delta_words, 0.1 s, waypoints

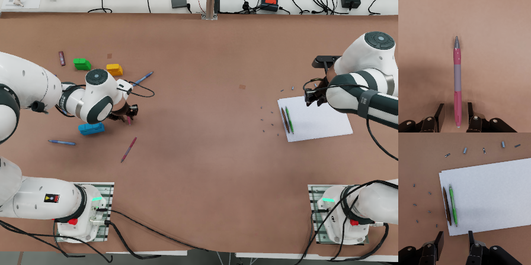R 447 833 400, 0 100 0, 100 0 -2, 39. L -326 1019 410, 0 100 0, 97 0 26, 36. Camera 1038, 0 95 32, 100 0 0

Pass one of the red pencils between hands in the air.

R right 1 up 1 near 1 ccw 1 open 1 L right 3 down 2 tipaway 0 open 1
